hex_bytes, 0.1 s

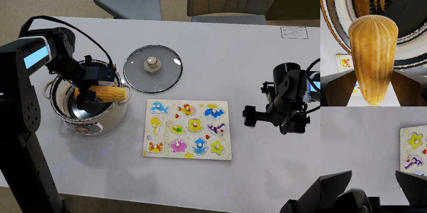R 276 719 290, 0 100 2, -98 0 18, 83. L -219 658 388, 33 94 2, 2 -3 100, 47. Camera 850, -5 89 46, 100 6 0

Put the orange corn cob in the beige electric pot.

8008008008008008000028F28A684C7F48037FD971
